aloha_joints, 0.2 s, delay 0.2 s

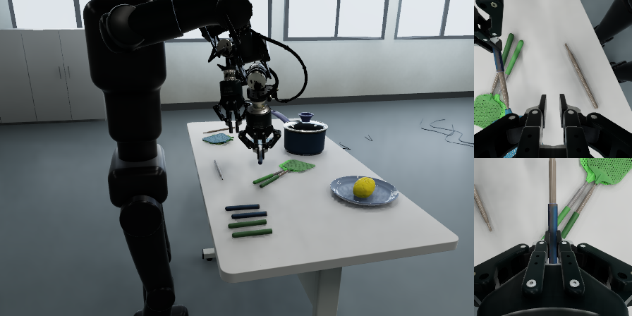R joints 101 -12 -45 83 -81 18 12, 368 -101 94, 13 24 -96, 95 -31 5, 11. L joints -112 4 37 -92 -73 18 21, 307 27 144, 2 -26 -97, -88 45 -14, 19. Camera 69 -1220 509, 18 92 -35, 98 -19 0
[-1.962, 0.066, 0.653, -1.604, -1.267, 0.311, 0.373, 0.22, 1.770, -0.217, -0.788, 1.457, -1.422, 0.319, 0.201, 0.13]

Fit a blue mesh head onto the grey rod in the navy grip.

[-1.992, 0.046, 0.664, -1.619, -0.999, 0.212, 0.499, 0.22, 1.716, -0.213, -0.704, 1.524, -1.110, 0.372, -0.093, 0.00]
